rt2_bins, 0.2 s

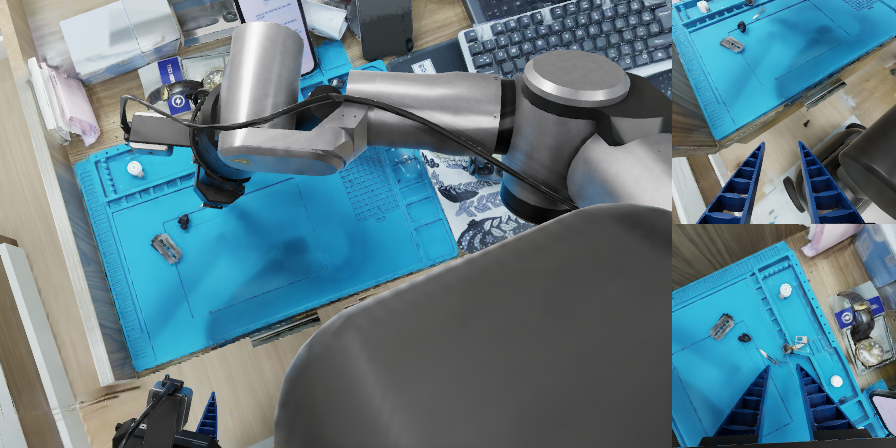R 406 69 56, 15 30 -94, 89 -46 0, 32. L 154 204 19, 54 -38 -75, -58 -82 0, 40. Camera 140 16 884, 17 -7 -98, -40 -92 0

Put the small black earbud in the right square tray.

0 111 149 130 132 124 156 170 128 128 128 128 128 128 154
